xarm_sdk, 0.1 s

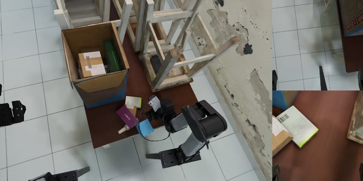R 301 -240 149, 65 20 -73, 46 -87 18, 97. L 274 353 504, 46 1 -89, 1 -100 0, 98. Camera 61 13 1082, 35 -17 -92, -19 -97 11
right.set_servo_cartesian([300.9, -240.5, 149.3, 166.1, -40.9, 37.4])
right.set_gripper_position(839)
left.set_servo_cartesian([273.7, 353.2, 504.2, -179.8, -27.1, 0.4])
left.set_gripper_position(849)

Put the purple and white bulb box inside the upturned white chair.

right.set_servo_cartesian([306.4, -215.2, 180.8, 161.7, -47.8, 37.6])
right.set_gripper_position(850)
left.set_servo_cartesian([273.7, 353.2, 504.3, -179.8, -27.1, 0.4])
left.set_gripper_position(850)
